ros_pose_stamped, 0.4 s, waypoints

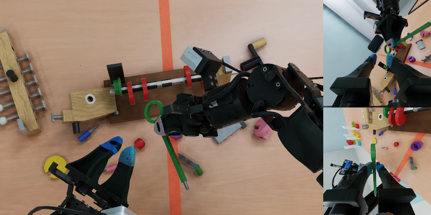R 243 10 156, -6 76 -64, 12 -63 -76, 7. L 208 71 181, 81 -59 5, -34 -53 -78, 21. Camera 40 25 918, 30 -2 -95, -6 -100 0
right_pose: {position: {x: 0.2430, y: 0.0098, z: 0.1555}, orientation: {x: -0.904, y: -0.067, z: 0.004, w: 0.423}}
right_gripper: {position: 0.0070}
left_pose: {position: {x: 0.2083, y: 0.0715, z: 0.1806}, orientation: {x: -0.500, y: 0.476, z: -0.717, w: 0.095}}
left_gripper: {position: 0.0213}

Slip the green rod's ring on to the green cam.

right_pose: {position: {x: 0.2725, y: 0.0448, z: 0.1705}, orientation: {x: -0.871, y: 0.148, z: 0.071, w: 0.463}}
right_gripper: {position: 0.0000}
left_pose: {position: {x: 0.2083, y: 0.0714, z: 0.1806}, orientation: {x: -0.501, y: 0.476, z: -0.717, w: 0.094}}
left_gripper: {position: 0.0209}
